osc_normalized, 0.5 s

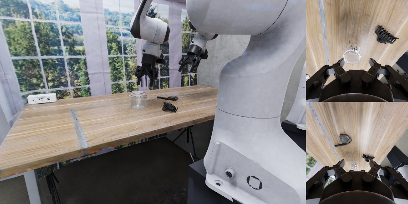R 570 -125 193, 3 53 -85, -100 0 -3, 85. L 581 154 126, -2 25 -97, -97 -24 -4, 85. Camera -155 570 250, 81 -52 -25, -54 -84 0

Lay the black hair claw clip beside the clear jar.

[-0.020, -0.074, 0.034, -0.033, -0.002, 0.005, -1.00, -0.256, -0.221, 0.014, -0.103, -0.079, 0.531, -1.00]
